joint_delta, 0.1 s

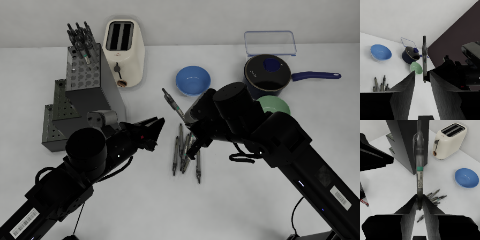R joints 42 87 104 -60 -9 -6, 285 -19 299, 40 61 -69, 79 -60 -7, 10. L joints -40 60 64 -16 5 -41, 275 57 340, 68 -69 -24, -40 -63 67, 25. Camera 0 0 902, 44 1 -90, 0 -100 -1

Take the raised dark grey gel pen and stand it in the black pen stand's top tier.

R499500500501499500490 L489507490524487485501
